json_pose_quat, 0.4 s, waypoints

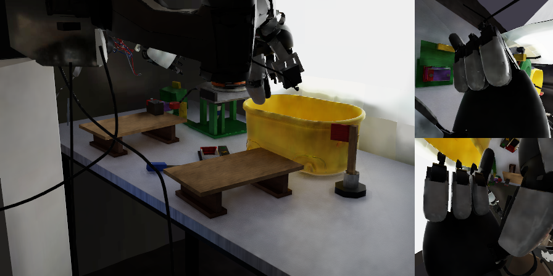R 315 -179 212, -16 31 -94, -88 -48 -1, 40, tips 33 107 75, 35 42 81, 22 77 10, 38 76 -3, 52 74 -17. L 561 520 158, 36 49 -79, 47 -83 -30, 62, tips 30 -112 77, 31 -25 80, 21 -71 12, 36 -70 -1, 51 -70 -13. Camera -400 -886 438, 60 74 -30, 78 -63 0
{"right": {"position": [0.315, -0.179, 0.212], "rotation": [0.092, -0.848, 0.500, 0.150], "gripper": 0.040, "thumb": [0.033, 0.107, 0.075], "index": [0.035, 0.042, 0.081], "middle": [0.022, 0.077, 0.010], "ring": [0.038, 0.076, -0.003], "little": [0.052, 0.074, -0.017]}, "left": {"position": [0.561, 0.520, 0.158], "rotation": [0.216, -0.925, -0.201, -0.239], "gripper": 0.062, "thumb": [0.030, -0.112, 0.077], "index": [0.031, -0.025, 0.080], "middle": [0.021, -0.071, 0.012], "ring": [0.036, -0.070, -0.001], "little": [0.051, -0.070, -0.013]}}

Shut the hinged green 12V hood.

{"right": {"gripper": 0.045, "thumb": [0.033, 0.106, 0.075]}, "left": {"position": [0.573, 0.527, 0.118], "rotation": [0.243, -0.912, -0.226, -0.241], "gripper": 0.068}}
